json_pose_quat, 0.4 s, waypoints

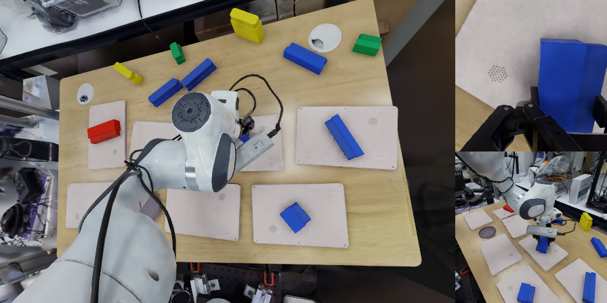R 563 -34 39, 3 1 -100, -64 77 -1, 55. Camera 459 -199 700, 9 28 -95, 7 -96 -28
{"arm": {"position": [0.563, -0.034, 0.039], "rotation": [0.016, -0.340, 0.940, -0.002], "gripper": 0.055}}

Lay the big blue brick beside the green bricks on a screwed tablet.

{"arm": {"position": [0.550, -0.034, 0.048], "rotation": [0.013, -0.347, 0.938, -0.003], "gripper": 0.016}}
